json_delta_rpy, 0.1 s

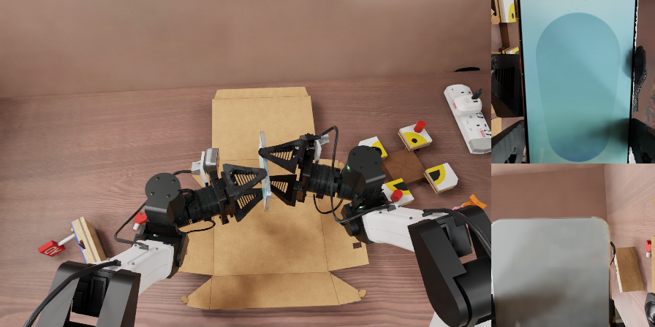R 389 10 199, 30 95 -3, -11 1 -99, 93. L 347 22 213, 32 -95 -3, 6 -1 100, 71. Camera 10 55 898, 49 -1 -87, -4 -100 -1

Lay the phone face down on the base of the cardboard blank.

{"right": {"position": {"x": 0.0, "y": 0.1, "z": 0.3}, "grip": 0.97}, "left": {"grip": 0.30}}
